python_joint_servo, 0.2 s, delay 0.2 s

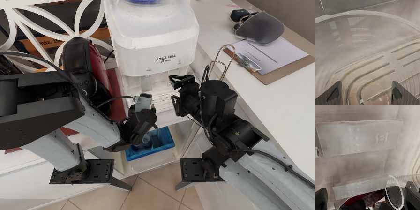R joints 32 24 17 -9 3 91, 226 -97 199, 84 47 -28, -24 -13 -96, 82. L joints -64 98 18 47 -48 -25, 250 6 57, 92 -17 -36, -19 -98 -2, 53. Camera -89 -38 571, 55 -1 -83, -1 -100 0
right.servo_j([0.565, 0.417, 0.304, -0.163, 0.053, 1.589])
right.gripper.move(0.082)
left.servo_j([-1.115, 1.702, 0.306, 0.815, -0.846, -0.436])
left.gripper.move(0.053)

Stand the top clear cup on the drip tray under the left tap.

left.servo_j([-1.063, 1.765, 0.332, 0.891, -0.768, -0.378])
left.gripper.move(0.051)
